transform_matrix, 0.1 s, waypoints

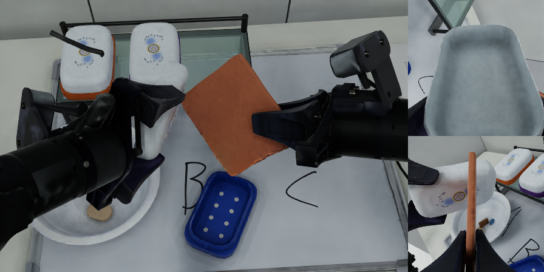R 278 -68 305, 39 82 -41, 70 -56 -45, 6. L 280 48 297, 61 -62 -48, 37 -32 87, 77. Camera 2 7 729, 52 -2 -85, -5 -100 -1
right matrix: 0.604 0.695 0.390 0.278 0.109 -0.556 0.824 -0.068 0.790 -0.455 -0.412 0.305; gripper: 0.006
left matrix: 0.697 0.370 0.614 0.280 0.716 -0.315 -0.623 0.048 -0.037 0.874 -0.485 0.297; gripper: 0.077

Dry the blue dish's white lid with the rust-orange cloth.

right matrix: 0.619 0.684 0.386 0.239 0.121 -0.569 0.813 -0.064 0.776 -0.457 -0.435 0.322; gripper: 0.000
left matrix: 0.698 0.371 0.613 0.280 0.715 -0.318 -0.622 0.048 -0.036 0.873 -0.487 0.297; gripper: 0.066
